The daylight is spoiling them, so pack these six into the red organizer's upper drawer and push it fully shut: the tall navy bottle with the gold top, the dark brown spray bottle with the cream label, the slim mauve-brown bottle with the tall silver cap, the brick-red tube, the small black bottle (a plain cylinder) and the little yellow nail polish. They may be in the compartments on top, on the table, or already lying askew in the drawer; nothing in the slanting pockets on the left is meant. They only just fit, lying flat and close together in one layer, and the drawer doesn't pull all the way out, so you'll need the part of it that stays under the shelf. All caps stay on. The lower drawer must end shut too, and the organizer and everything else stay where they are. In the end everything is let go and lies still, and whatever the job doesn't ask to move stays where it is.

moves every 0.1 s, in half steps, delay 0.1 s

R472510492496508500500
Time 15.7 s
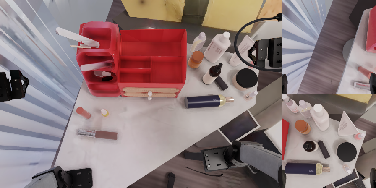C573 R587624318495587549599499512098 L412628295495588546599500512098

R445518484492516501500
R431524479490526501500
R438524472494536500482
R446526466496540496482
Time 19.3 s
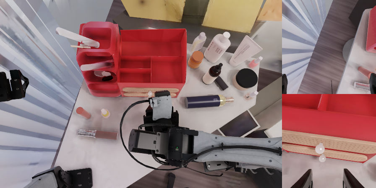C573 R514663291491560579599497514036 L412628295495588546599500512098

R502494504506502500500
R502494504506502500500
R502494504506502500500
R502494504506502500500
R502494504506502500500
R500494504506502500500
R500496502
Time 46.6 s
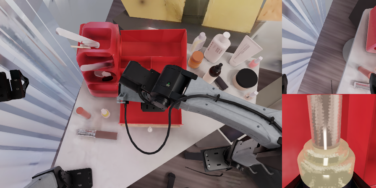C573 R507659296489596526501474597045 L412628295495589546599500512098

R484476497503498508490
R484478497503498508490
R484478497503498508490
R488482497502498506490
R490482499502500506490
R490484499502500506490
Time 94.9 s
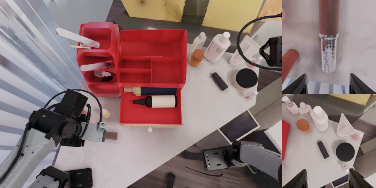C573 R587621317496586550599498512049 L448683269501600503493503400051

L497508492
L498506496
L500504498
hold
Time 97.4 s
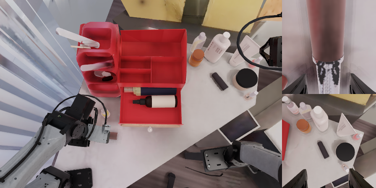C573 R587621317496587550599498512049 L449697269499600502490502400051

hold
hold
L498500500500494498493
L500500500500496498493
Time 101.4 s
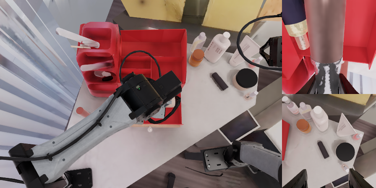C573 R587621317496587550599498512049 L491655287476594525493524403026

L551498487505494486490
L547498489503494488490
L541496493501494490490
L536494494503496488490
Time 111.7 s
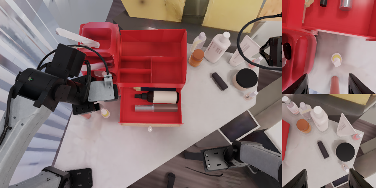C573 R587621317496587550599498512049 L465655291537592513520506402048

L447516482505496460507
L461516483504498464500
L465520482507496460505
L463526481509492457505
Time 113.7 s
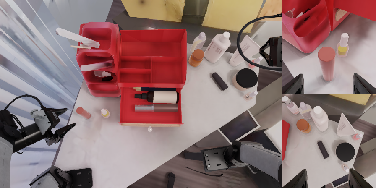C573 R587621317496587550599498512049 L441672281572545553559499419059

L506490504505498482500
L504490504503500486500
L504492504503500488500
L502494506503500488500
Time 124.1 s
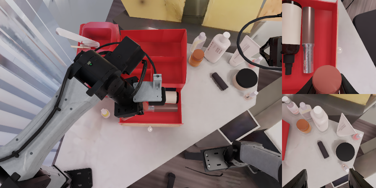C573 R587621317496587550599498512049 L502648281541590483503480402025

L513504511504506506500
L513506511504506506500
L513506509504506506500
L511504511506506504500
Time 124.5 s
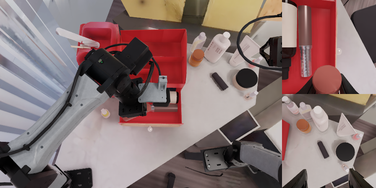C573 R587621317496587550599498512049 L504650281538590480501478403025

L507500513506504502500
L505494512508504503500
L503492512508502501500
L503492512508502501500
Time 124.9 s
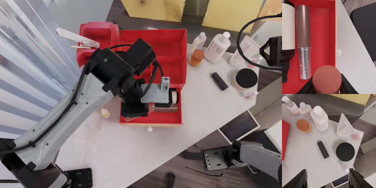C573 R587621317496587550599498512049 L505650281536591479500478403025

L503494512508502501500
L503494512508502501500
L503494512508502501500
L503494512508502501500
L503494512506502500500
L503494510
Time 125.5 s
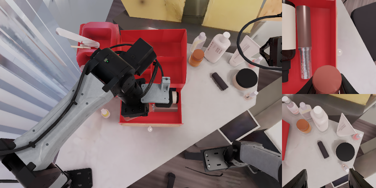C573 R587621317496587550599498512049 L505650282536591481500479402025

L502498506
hold
hold
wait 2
L500516502501502508508
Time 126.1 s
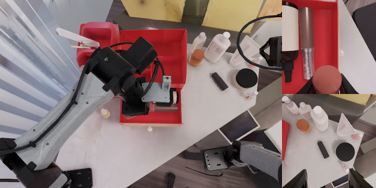C573 R587621317496587550599498512049 L505650282536591481500480402025

L502534500501502514500
L502548500501504520500
L500556500500504524500
L498562500502502526500
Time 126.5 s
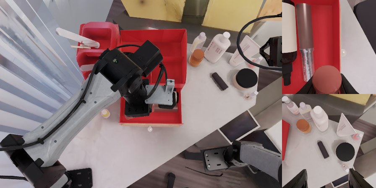C573 R587621317496587550599498512049 L506655282528594481498480402025

L498564500502502528500
L496566498500500528500
L494566498500498528500
L492552499500496524500
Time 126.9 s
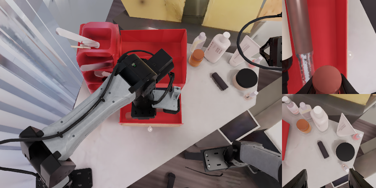C573 R587621317496587550599498512049 L507663281516597481496481402025

L492544497499496516500
L492542497499494512500
L490540495497494508500
L489534491495494510500
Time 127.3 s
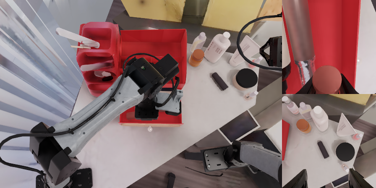C573 R587621317496587550599498512049 L508667282512598483497483402026

L487534491495496508500
L485536491495496508500
L483538489495496508500
L481536489495496508500
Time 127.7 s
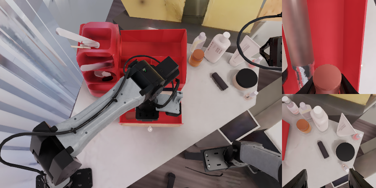C573 R587621317496587550599498512049 L508670281511598482497482402026

L481528491497496508500
L483520491498496506500
L484514493498496506500
L486512493498496504500
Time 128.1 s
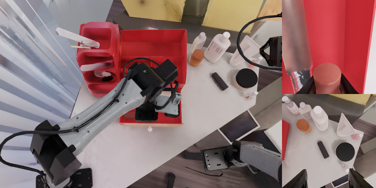C573 R587621317496587550599498512049 L507672281510598481498481402026

L486512493
L486512493500496504500
L486510493500496504500
L486510493500496504500
L486508493500496504500
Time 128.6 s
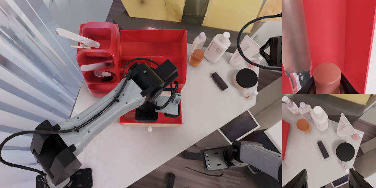C573 R587621317496587550599498512049 L507673281510598481498481402025

L486508493500496504500
L486508493500496504500
L486508493500496504500
L486508493500496504500
L488504495
L492498497
L496494500
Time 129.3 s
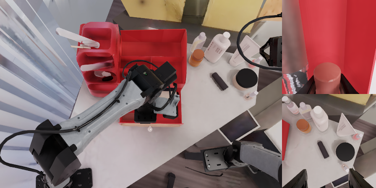C573 R587621317496587550599498512049 L506675280508598481499481402026

L498492500
L500490500
L500490500
L500490500
L500490500
L500492500
L500490500
L500490500
L500490500
L500490500
L500492500
L500492500
L502492502
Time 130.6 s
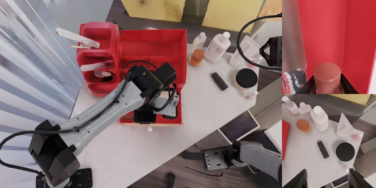C573 R587621317496587550599498512049 L505675280508598481499481402025

L502494502
L502496502
L502496502500500498514
L502496502500500498507
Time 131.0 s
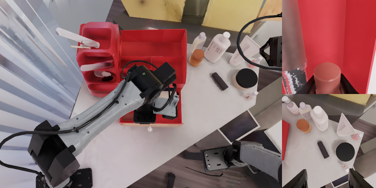C573 R587621317496587550599498512049 L505674280508598481499481402031

L502496502
L502494500
L502496500
L502496500
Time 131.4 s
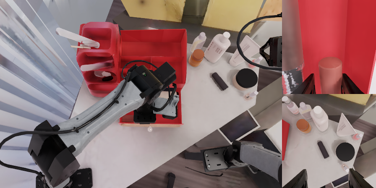C573 R587621317496587550599498512049 L505675280508598481499481402033

L502496500
L498462506
L495430512
L498404526503502492500
L504406534503506486500
L491434537502512474500
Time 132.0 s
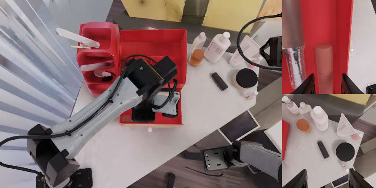C573 R587621317496587550599498512049 L503660281508598482499482402033

L486460533498518464500
L467472520495516456505
L454464503495512450505
L451468491496504446508
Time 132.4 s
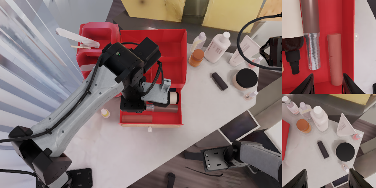C573 R587621317496587550599498512049 L497656286525595481494482402037

L455480487496498446505
L459500487492494447506
L461514489489490449500
L464524494491488449506
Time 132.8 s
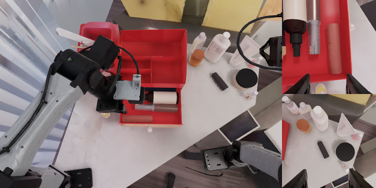C573 R587621317496587550599498512049 L488655286549586485497484401045

L466530496494486447500
L466534498496486448500
L466536498498486448500
L466538500500486446500
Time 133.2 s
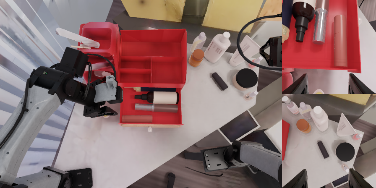C573 R587621317496587550599498512049 L479663287569572493506484401049

L466538500504486446500
L464536498508484446500
L464534496512484447500
L463528491516482449500
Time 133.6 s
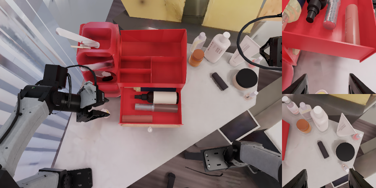C573 R587621317496587550599498512049 L471673288584554505515486402049

L465524490517484451500
L479508489513490463500
L483504489512490465500
L482506493514490467500
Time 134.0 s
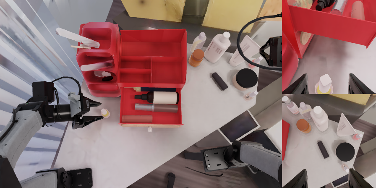C573 R587621317496587550599498512049 L466677287590539518523492403049

L479512489510488469500
L487508489506492474500
L489504489506492476500
L489504491506492478500
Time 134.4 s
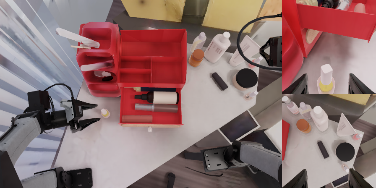C573 R587621317496587550599498512049 L463679286592528526529496404049

L489504491506492478500
L489504491504492478500
L489504489504492478500
L489506489502492478500
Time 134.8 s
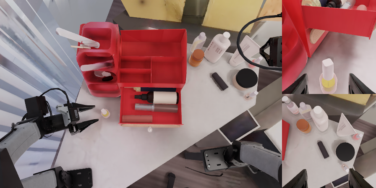C573 R587621317496587550599498512049 L460680285592522533533501406049

L493504489499496482500
L497500492495498484500
L498498496497500488500
L498498498499500490500
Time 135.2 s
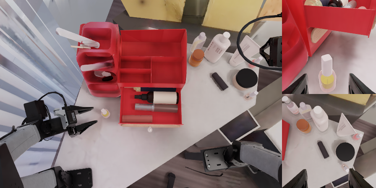C573 R587621317496587550599498512049 L460681284592518534535500406049

L498498498499500490500
L498498500499498490500
L498498500499498490500
L498498496495498490500
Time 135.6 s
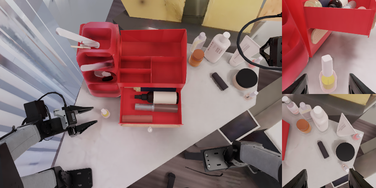C573 R587621317496587550599498512049 L460681285592517535535502406049

L498498496493500489500
L498496498495500490500
L498496502499500492500
L496494506503500492500
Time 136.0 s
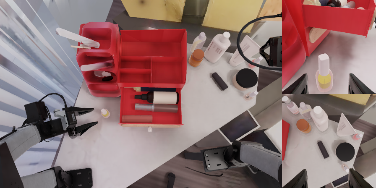C573 R587621317496587550599498512049 L460681283592517534535498406049

L496494506501500492500
L496494506503500492500
L495494508503498492500
L495494508503498492500
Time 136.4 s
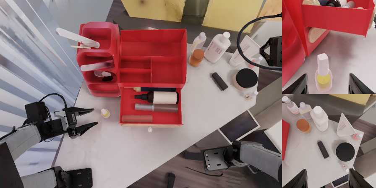C573 R587621317496587550599498512049 L460681284592517534535500406049

L496494504497498492500
L498496498493500489500
L498496498495500492500
L496494504501500492500
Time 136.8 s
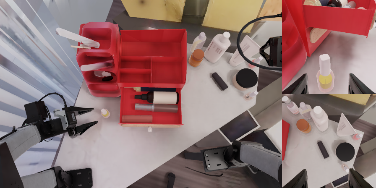C573 R587621317496587550599498512049 L460681283592517534535497406049

L495494508502500494500
L495494508502498494500
L495494508502498494500
L496494504499498492500
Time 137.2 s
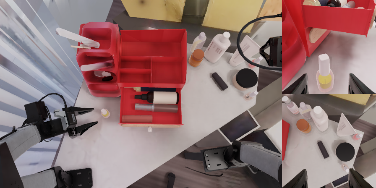C573 R587621317496587550599498512049 L460681284592517535535500406049

L498496500497500492500
L498496500497500492500
L498494502499500492500
L496494506501500492500
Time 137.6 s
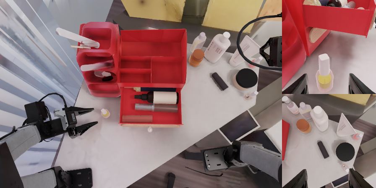C573 R587621317496587550599498512049 L460681284592517534535498406049

L496494506501500492500
L509502515502500494500
L520508523502498494500
L532516506479498485500
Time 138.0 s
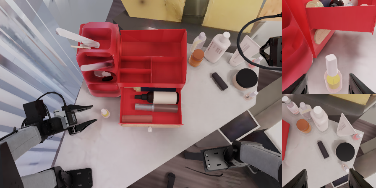C573 R587621317496587550599498512049 L460680288591515538535520408049

L527522488453498479500
L523530490447498482500
L520524497465498490500
L520522501474498492500
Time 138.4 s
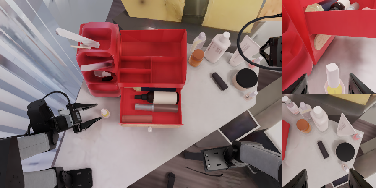C573 R587621317496587550599498512049 L464681288592513536535509407049

L518524499474498492500
L518526499472498494500
L518524499476498494500
L516522501480498497500
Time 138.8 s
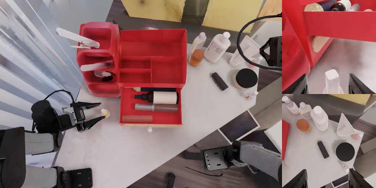C573 R587621317496587550599498512049 L467681289593512536535506407049

L510524499480498497500
L506522498482498497500
L502518498486498499500
L502518496488498499500
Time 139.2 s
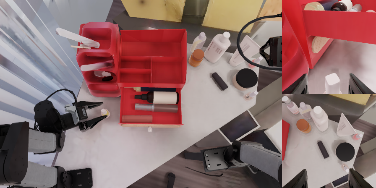C573 R587621317496587550599498512049 L468682290592513536536501407049

L502516496490500499500
L502514496494500500500
L502514496492500499500
L502514496492500499500
